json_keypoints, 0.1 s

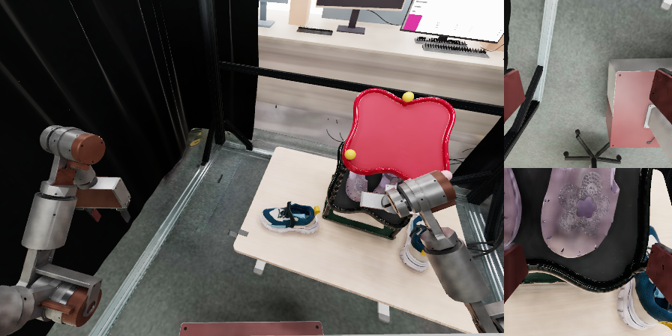R 515 -446 186, 51 -43 -74, -39 -89 25, 80. L 465 423 198, -2 2 -100, -2 -100 -2, 84. Base. Camera 60 -2 830, 69 -1 -72, -1 -100 0
{"right": {"points": [453.0, -393.8, 274.6, 533.8, -401.2, 173.1, 495.2, -489.9, 198.0]}, "left": {"points": [467.7, 421.2, 317.8, 463.6, 371.2, 197.0, 465.9, 475.2, 198.7]}, "base": [0.0, 0.0, 0.000]}

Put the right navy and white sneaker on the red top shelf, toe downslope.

{"right": {"points": [419.9, -411.0, 284.7, 481.2, -404.9, 170.3, 466.2, -498.9, 200.9]}, "left": {"points": [468.0, 421.1, 317.7, 463.7, 371.1, 197.0, 466.0, 475.1, 198.6]}}
